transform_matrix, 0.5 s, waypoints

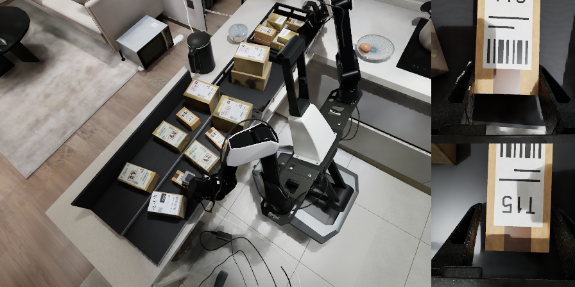R 371 -619 25, 65 4 -75, 6 -100 0, 63. L 277 500 48, 67 11 -74, 14 -99 -1, 50. Camera -2 564 929, 33 -28 -90, -79 -60 -11
right matrix: 0.753 0.063 0.655 0.371 0.049 -0.998 0.039 -0.619 0.656 0.003 -0.755 0.025; gripper: 0.063
left matrix: 0.732 0.142 0.666 0.277 0.096 -0.990 0.106 0.500 0.675 -0.013 -0.738 0.048; gripper: 0.050

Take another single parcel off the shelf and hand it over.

right matrix: 0.755 0.067 0.652 0.372 0.050 -0.998 0.044 -0.615 0.654 -0.001 -0.757 0.075
left matrix: 0.740 0.141 0.658 0.276 0.101 -0.990 0.099 0.498 0.665 -0.007 -0.747 0.082; gripper: 0.008
